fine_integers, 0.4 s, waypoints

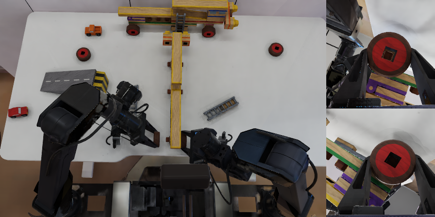R 197 -37 40, 43 54 -72, -86 1 -50, 51. L 202 56 43, -31 -71 -64, 90 -2 -43, 51. Camera -1 33 954, 32 0 -95, 0 -100 0
19744,-3747,3960,-18017,15564,358,5148,20198,5632,4264,17032,20203,-11976,5120

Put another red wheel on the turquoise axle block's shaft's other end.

19751,-3771,4028,-17998,15602,339,964,20277,4262,4093,16743,20119,-12039,1043
